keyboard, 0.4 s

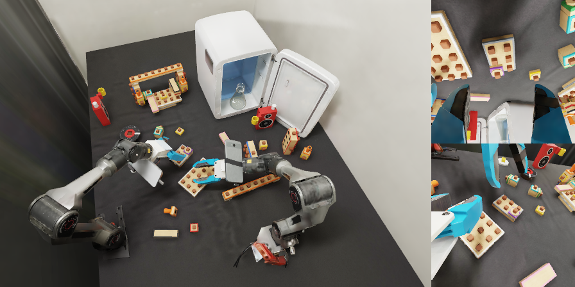R -62 937 416, -90 43 10, 0 -23 97, 46. L -155 913 516, 30 84 44, -72 -10 68, 89. Camera 1030, 1 86 51, 100 -1 0

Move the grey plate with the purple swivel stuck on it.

R> w1 x1 L> d4 f45 w6 k2 q3 l1 x1
